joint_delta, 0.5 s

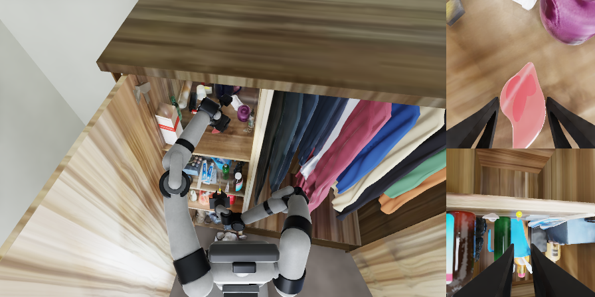R joints -56 12 -113 -98 -104 35 -80, 383 79 -340, 87 5 -50, -6 100 0, 20. L joints -105 18 -73 -51 82 67 -27, 558 61 13, 35 -26 -90, -60 -80 0, 56. Camera -107 44 860, 54 1 -84, -1 -100 -2

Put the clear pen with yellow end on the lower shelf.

R500500500500500500500501 L502497501504494501492489
